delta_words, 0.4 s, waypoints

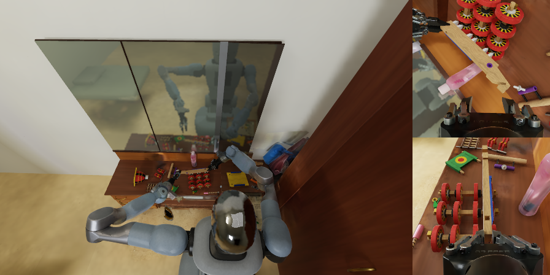R 11 1246 724, -63 77 -8, -13 0 99, 14. L -223 1167 646, 24 53 82, -66 71 -26, 54. Camera 1340, 0 75 66, 100 0 0

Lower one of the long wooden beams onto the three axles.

R left 1 down 11 near 2 tipaway 0 close 14 L right 0 tipaway 0 open 1
